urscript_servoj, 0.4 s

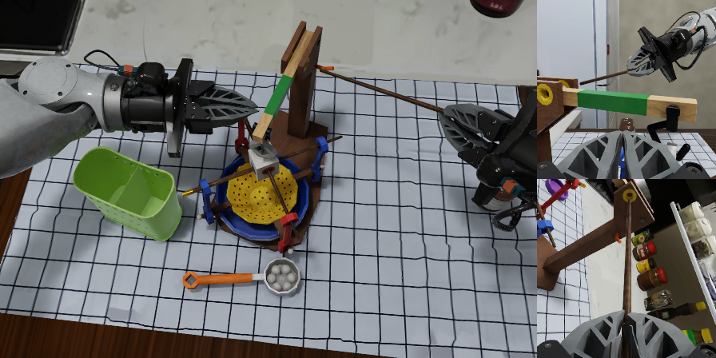R joints -38 9 21 -125 21 -9 7, 441 -220 274, 72 60 -35, 54 -18 82, 5. L joints 6 -39 23 -79 -90 -29 -60, 447 43 246, 2 -100 0, -100 -2 0, 0. Camera 88 -12 806, 42 3 -91, 8 -100 0
servoj([-0.6673, 0.1534, 0.3681, -2.1878, 0.3618, -0.1634, 0.1153]) # right
rq_move(237) # right
servoj([0.1099, -0.6798, 0.3983, -1.3705, -1.5660, -0.4987, -1.0469]) # left
rq_move(255) # left

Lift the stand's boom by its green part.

rq_move(255) # right
servoj([0.1089, -0.7128, 0.3978, -1.3826, -1.5580, -0.4977, -0.9997]) # left
